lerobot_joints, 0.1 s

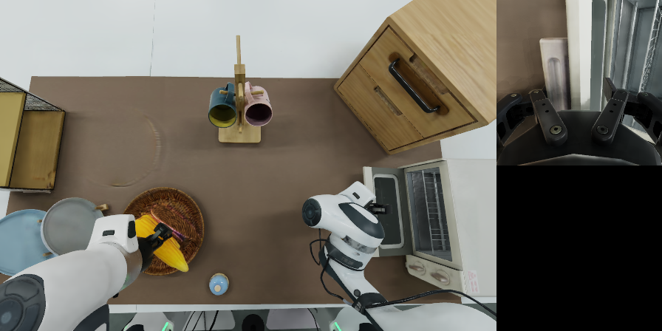R joints 18 12 0 -134 -54 108 57, 454 -429 41, 0 -83 -56, -3 -56 83, 68. L joints -7 -28 -15 -142 -10 115 -64, 373 241 180, 1 -5 -100, 78 -63 4, 48. Camera 486 14 758, 16 -1 -99, -1 -100 1
{"right_j1.pos": 17.8, "right_j2.pos": 11.9, "right_j3.pos": 0.3, "right_j4.pos": -134.2, "right_j5.pos": -54.3, "right_j6.pos": 107.7, "right_j7.pos": 56.7, "right_grip.pos": 78, "left_j1.pos": -7.3, "left_j2.pos": -28.2, "left_j3.pos": -15.2, "left_j4.pos": -142.2, "left_j5.pos": -10.0, "left_j6.pos": 114.9, "left_j7.pos": -64.4, "left_grip.pos": 55}

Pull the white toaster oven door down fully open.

{"right_j1.pos": 17.7, "right_j2.pos": 10.0, "right_j3.pos": 0.7, "right_j4.pos": -135.9, "right_j5.pos": -52.8, "right_j6.pos": 107.7, "right_j7.pos": 55.1, "right_grip.pos": 78, "left_j1.pos": -11.9, "left_j2.pos": -29.7, "left_j3.pos": -9.8, "left_j4.pos": -143.1, "left_j5.pos": -17.3, "left_j6.pos": 116.3, "left_j7.pos": -49.7, "left_grip.pos": 8}
